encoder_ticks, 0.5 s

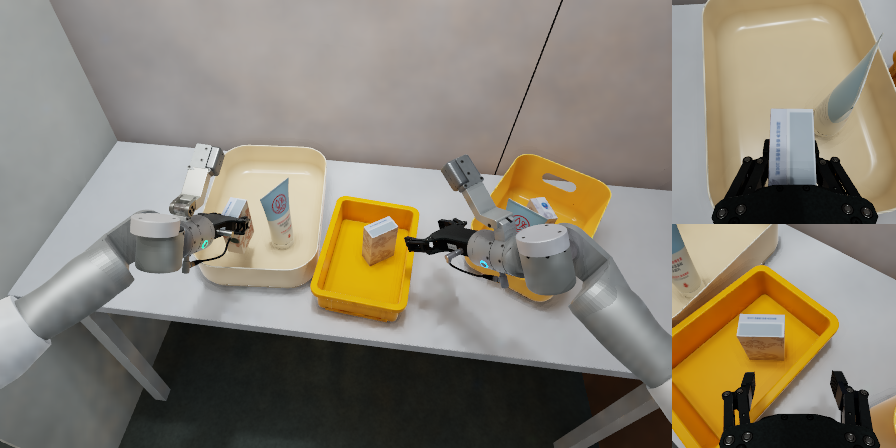R joints 67 54 -67 -98 83 44 -10, 577 -126 149, 64 45 -62, 58 -82 0, 71. L joints -76 57 79 -98 -108 34 39, 591 237 138, 75 -12 -65, -15 -99 0, 29. Camera 69 1 762, 64 5 -76, 8 -100 0
2813,2660,1286,927,2995,2547,1930,71,1183,2695,2946,929,817,2437,2493,29

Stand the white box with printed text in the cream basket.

2799,2601,1284,928,3025,2554,1842,72,1219,2681,2971,973,871,2399,2440,21
